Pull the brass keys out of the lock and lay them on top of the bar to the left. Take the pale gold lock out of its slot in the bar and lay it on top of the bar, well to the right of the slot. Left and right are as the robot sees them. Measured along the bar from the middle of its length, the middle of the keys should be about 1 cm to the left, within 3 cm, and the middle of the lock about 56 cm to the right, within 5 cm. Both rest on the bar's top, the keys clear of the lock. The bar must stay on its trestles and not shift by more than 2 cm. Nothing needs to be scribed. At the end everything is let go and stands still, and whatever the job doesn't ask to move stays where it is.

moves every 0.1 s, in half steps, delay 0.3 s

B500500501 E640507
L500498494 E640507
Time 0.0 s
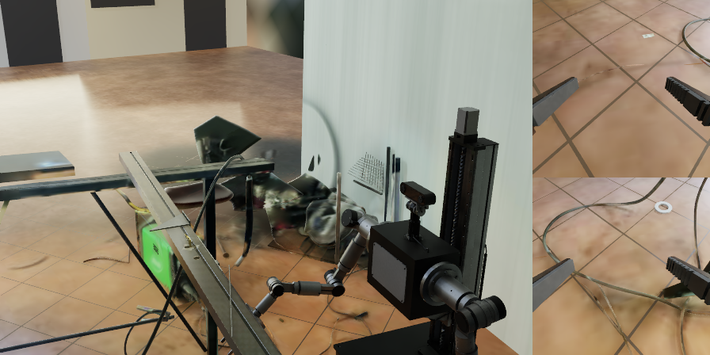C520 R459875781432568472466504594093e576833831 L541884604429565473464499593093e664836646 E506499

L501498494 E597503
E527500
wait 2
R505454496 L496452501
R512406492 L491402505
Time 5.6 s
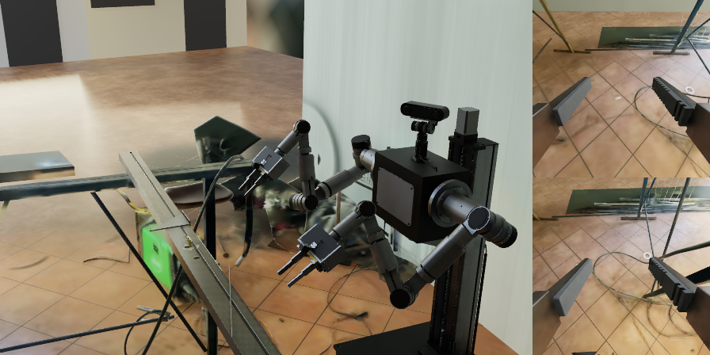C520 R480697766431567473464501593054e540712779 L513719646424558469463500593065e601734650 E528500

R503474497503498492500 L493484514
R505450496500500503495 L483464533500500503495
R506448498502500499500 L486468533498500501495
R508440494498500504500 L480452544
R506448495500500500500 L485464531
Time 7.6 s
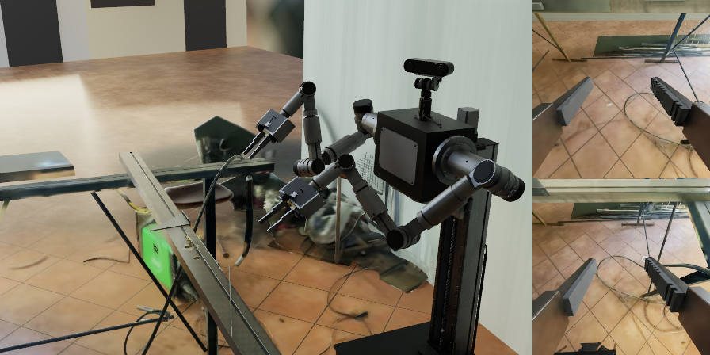C520 R484664763433569473464501593049e543678774 L499691675422554469464500593061e599697669 E528500

Re509494489 L495486512501500502494
Re509494489 L493482516500500503494
Re511494488 L490480519
Re511494488 L490482519e485472497
Re511494488 L491480521e483470496
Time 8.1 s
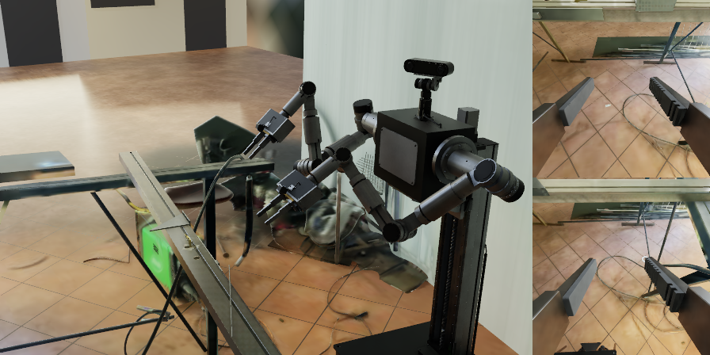C520 R484664763433569473464501593049e543678774 L497687680422554469463500593057e597692672 E528500

Re511494488 L492478518
Re511494488 L490478519
Re511494488 L491480521
Re511494488 L495486512
Re511494488 L495488512e489480493
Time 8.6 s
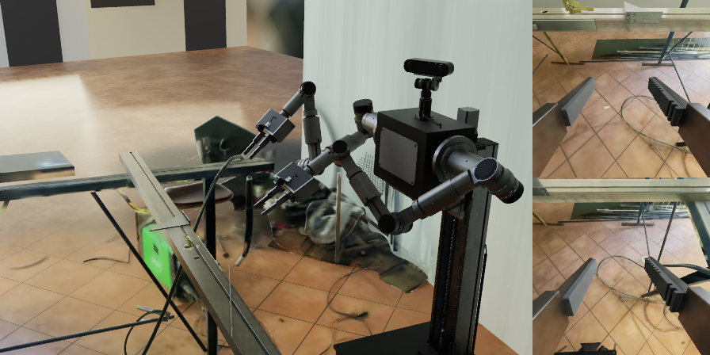C520 R484664763433569473464501593049e543678774 L494681685421553469463500593056e593687673 E528500

Re511494488 L493486514e488476492
Re511494488 L493484514
Re511494488 L495486512
Re511494488 L496488511
Re511494488 L495488510
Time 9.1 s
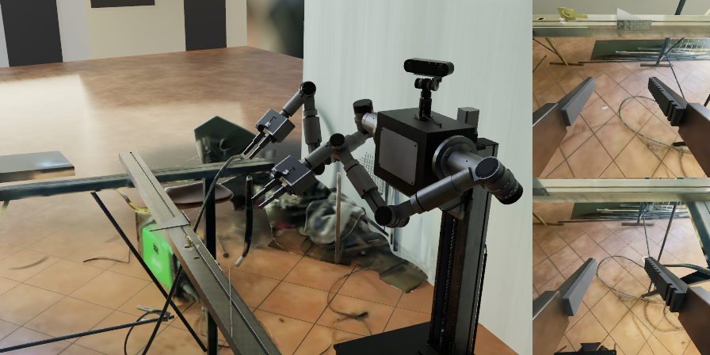C520 R484664763433569473464501593049e543678774 L493678688421553469463500593056e591681674 E528500

Re511494488 L495490510e491482492
Re511494488 L497492508e491484489
Re511494488 L495490507
Re511494488 L497492505
Re511494488 L498492507
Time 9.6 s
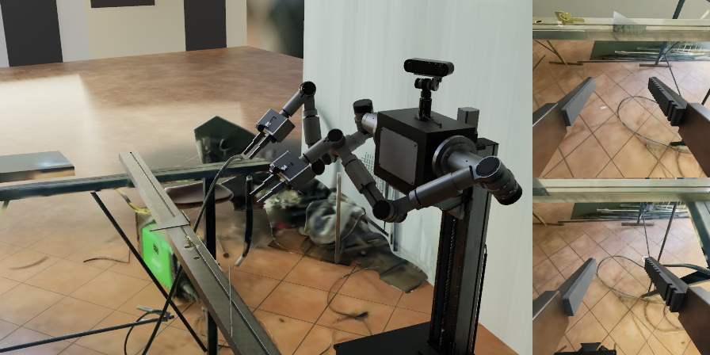C520 R484664763433569473464501593049e543678774 L492675692421553470464499593056e590678675 E528500

Re511494488 L498494507
Re511494488 L497494505
Re511494488 L497494505e494488490
Re511494488 L497494505e494486490
Re511494488 L498492504
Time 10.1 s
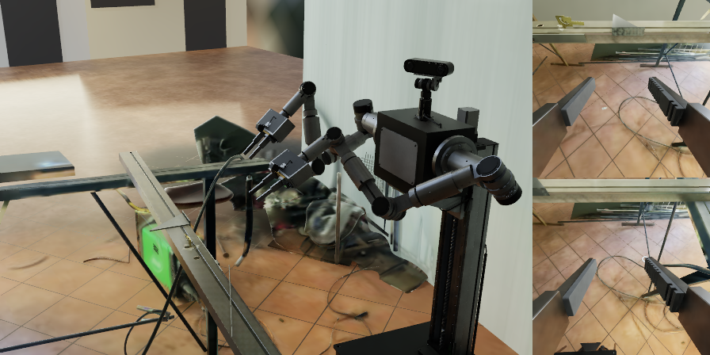C520 R484664763433569473464501593049e543678774 L491674692421553469463500593056e589675676 E528500

Re511494488 L500494506
Re511494488 L497494505
Re511494488 L497494505
Re511494488 L498494507
Re511494488 L498494504
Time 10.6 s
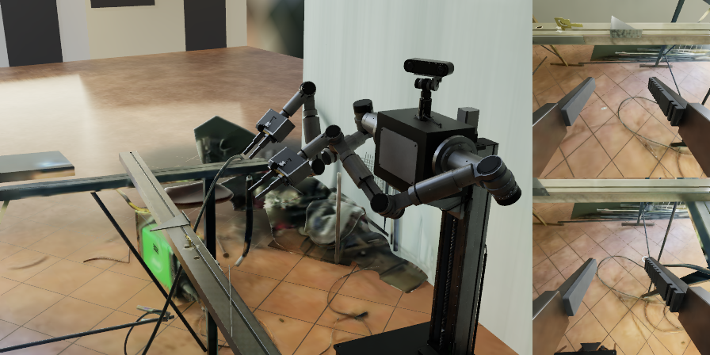C520 R484664763433569473464501593049e543678774 L490673694421553469463500593056e588673675 E528500

Re511494488 Le497494490
Re511494488 Le498496489
Re511494488
Re511494488
Re511494488
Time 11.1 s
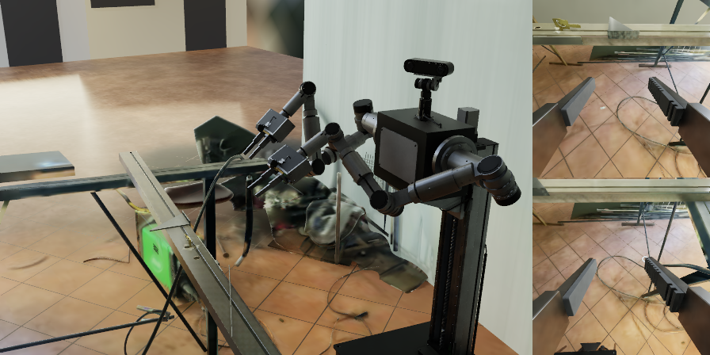C520 R484664763433569473464501593049e543678774 L490672695421554469464500593056e587671676 E526502

E320680
E320680
E365635
E434566
E484516
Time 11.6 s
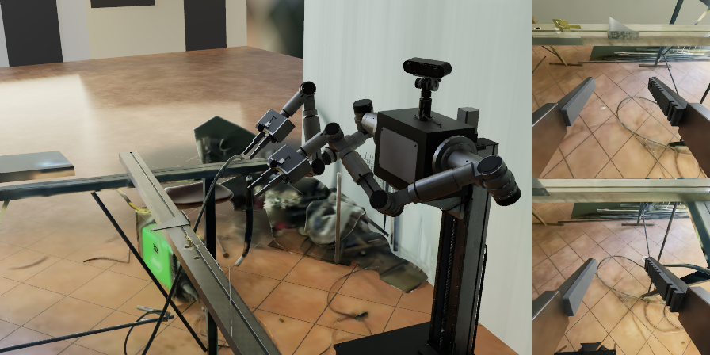C520 R484664763433569473464501593049e543678774 L490672695421554469464500593056e587671675 E514514

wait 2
B504503500
B508506501
B512509501
B514511501
B514512500
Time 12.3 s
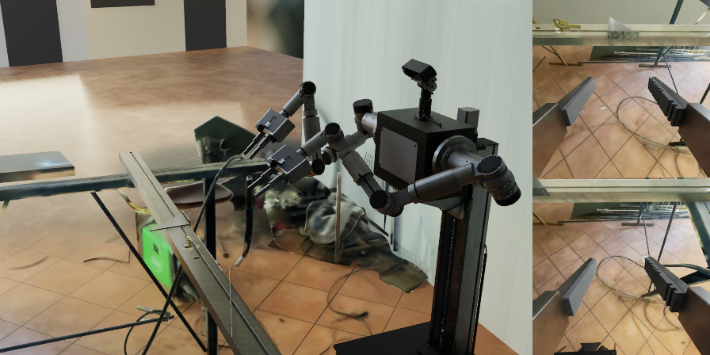C520 R484664763433569473464501593049e543678774 L490672695421554469463500593056e587671675 E492536

B514512500
B514512501
B515511501
B515511500
B515511500
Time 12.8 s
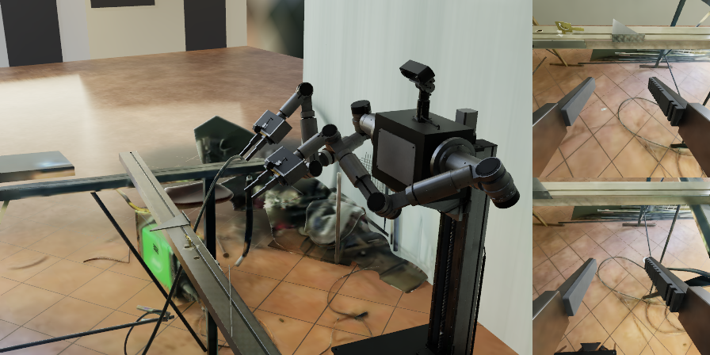C520 R481664758433569473464501593049e540678769 L487672689421554469463500593056e584671670 E492536

B515511501
B514512501
B514512501
B514512500
B515512500
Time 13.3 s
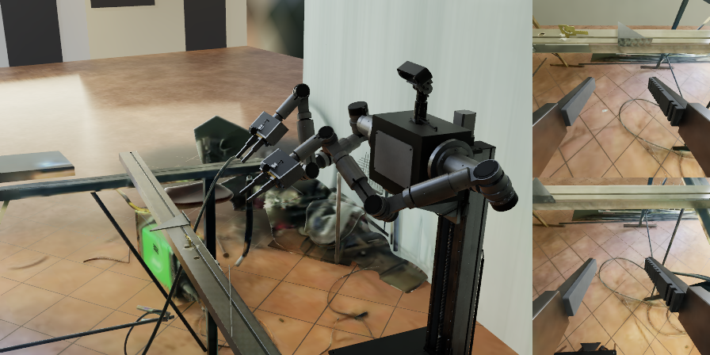C520 R477664752433569473464501593049e537678763 L484672684421554469463500593056e581671664 E492536

B515511501
B515511501
B515511500
B514511500
B514512501
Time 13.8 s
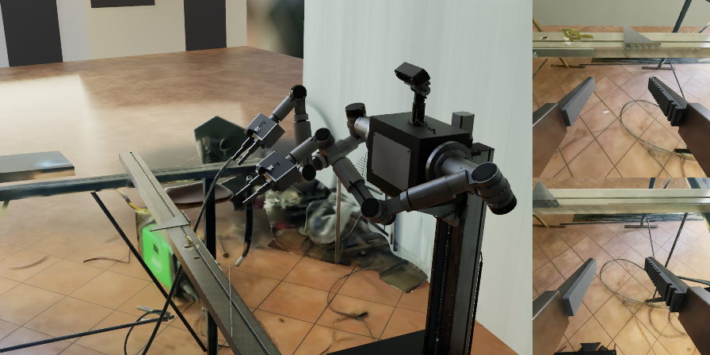C520 R474664746433569473464501593049e534678757 L481672678421554469463500593056e578671659 E492536

B514512501
B515512501
B515511500
B515511500
B515511501
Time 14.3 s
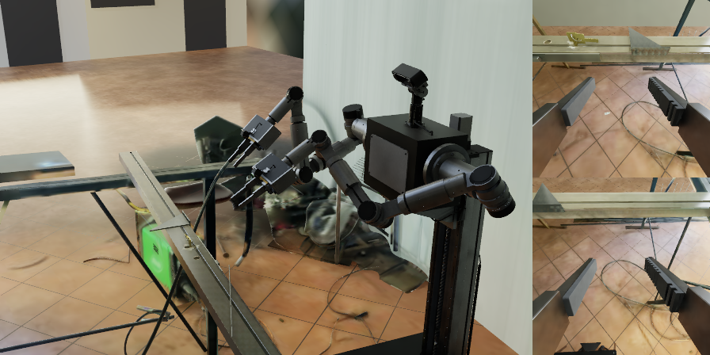C520 R471664741433569473463501593048e531678752 L478672673421554469463500593056e575671653 E492536

B514511501
B514512501
B514512500
B515512500
B515511501
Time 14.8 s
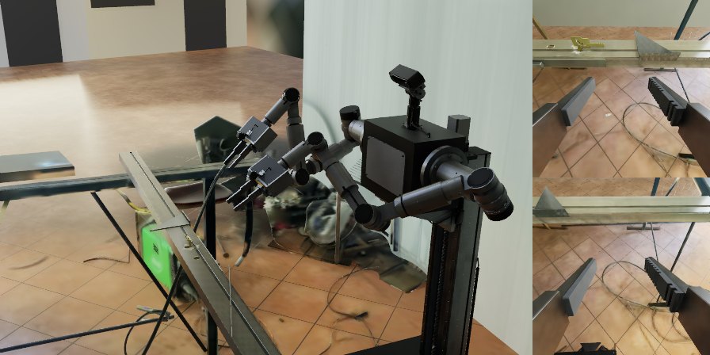C520 R468664735433569473463501593048e527678747 L475672667421554469463500593056e571671648 E492536

B515511501
B515511500
B514512501
B514512501
B514512500
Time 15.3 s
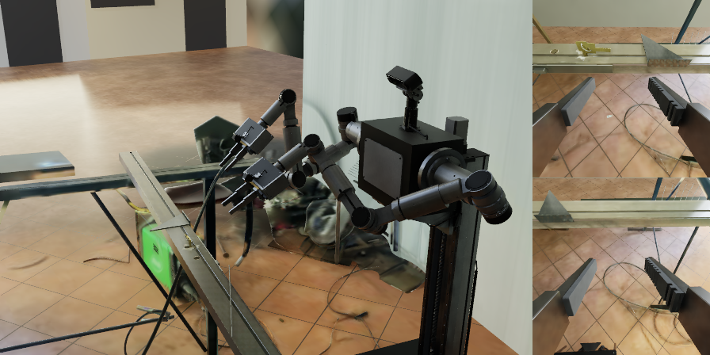C520 R465664730433569473463501593048e524678741 L471672662422554469463500593056e568671642 E492536

B515511500
B515511501
B515511501
B514512501
B514512500
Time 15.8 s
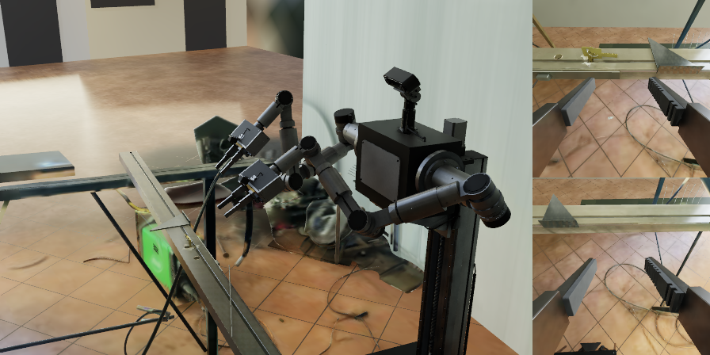C520 R462664724433569473463501593048e521678735 L468672656422554469463500593056e566671637 E492536

B514512500
B515511501
B515511501
B515511501
B515511501
